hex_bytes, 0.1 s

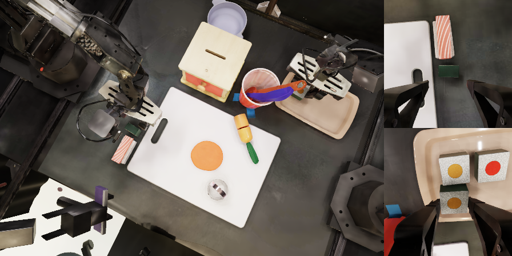R 310 663 239, 0 100 2, 83 1 -55, 35. L -154 644 147, -18 94 -29, -86 0 52, 57. Camera 707, 0 98 19, 100 0 0

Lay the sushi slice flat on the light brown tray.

7FC802820800800800FFF800800800800800800000
